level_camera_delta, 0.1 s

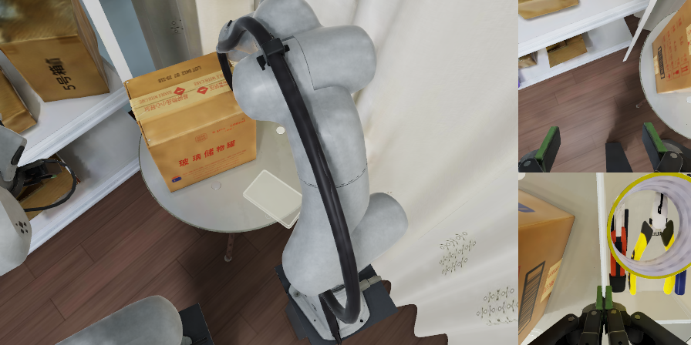R 0 987 756, -13 98 -14, 63 19 76, 4. L -442 661 312, -20 88 42, 91 1 41, 91. Camera 1055, 0 89 45, 100 0 0

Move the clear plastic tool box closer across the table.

R501485498500500498496
